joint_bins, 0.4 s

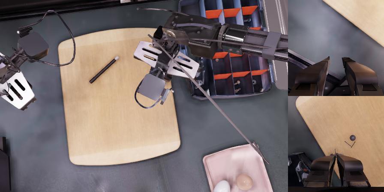R joints -30 28 -3 18 67 -96, 180 -43 58, -28 13 -95, 51 86 -3, 0. L joints 45 -14 38 2 64 7, 194 293 123, 0 0 -100, -82 -57 0, 21. Camera 14 24 888, 15 -2 -99, -14 -99 0

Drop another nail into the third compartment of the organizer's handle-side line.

108 99 164 129 115 144 0 128 128 128 128 128 128 104
